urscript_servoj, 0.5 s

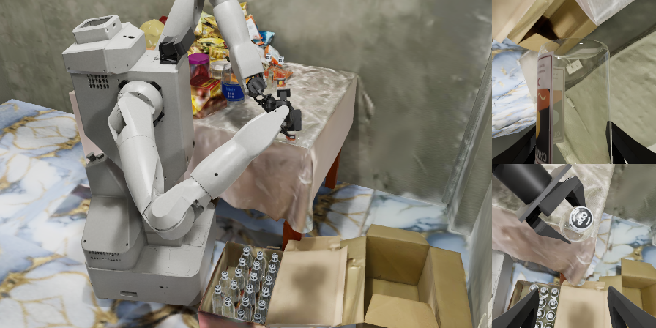R joints -56 -60 36 112 -38 -43 70, 519 -143 937, 9 79 -61, 99 -2 12, 57. L joints -25 176 27 -127 -41 6 21, 538 -3 838, 71 -25 -66, 63 66 42, 54. Camera 525 -1473 1678, -9 82 -56, 99 11 0
servoj([-0.9705, -1.0456, 0.6232, 1.9605, -0.6608, -0.7446, 1.2202]) # right
rq_move(92) # right
servoj([-0.4435, 3.0767, 0.4744, -2.2099, -0.7235, 0.0995, 0.3722]) # left
rq_move(102) # left

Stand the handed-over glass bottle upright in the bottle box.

servoj([-1.0301, -1.0206, 0.6809, 1.9522, -0.6890, -0.7585, 1.1771]) # right
rq_move(90) # right
servoj([-0.4558, 3.0670, 0.4960, -2.1804, -0.7858, 0.0824, 0.3482]) # left
rq_move(217) # left
